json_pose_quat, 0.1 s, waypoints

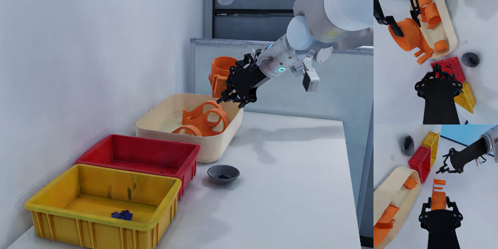R 533 -187 223, 65 74 -18, -16 36 92, 50. L 534 -54 199, 67 -39 -63, -51 37 -77, 8. Camera 339 814 453, 30 -89 -35, -95 -32 0
{"right": {"position": [0.533, -0.187, 0.223], "rotation": [0.331, 0.133, 0.757, 0.548], "gripper": 0.050}, "left": {"position": [0.534, -0.054, 0.199], "rotation": [0.228, -0.427, 0.796, -0.365], "gripper": 0.008}}

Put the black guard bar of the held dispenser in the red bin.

{"right": {"position": [0.533, -0.188, 0.220], "rotation": [0.147, 0.358, 0.681, 0.621], "gripper": 0.009}, "left": {"position": [0.553, -0.037, 0.179], "rotation": [0.210, -0.526, 0.735, -0.373], "gripper": 0.000}}
